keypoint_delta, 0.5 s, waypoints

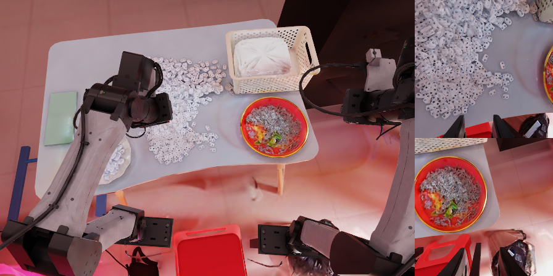R 321 509 284, 3 90 44, 100 0 -7, 27. L -114 609 325, 22 90 38, 96 -28 9, 23. Camera 816, 0 92 39, 100 -1 0

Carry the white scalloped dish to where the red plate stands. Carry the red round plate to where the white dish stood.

R500500499504500500495500501 L500496498502499501511498502
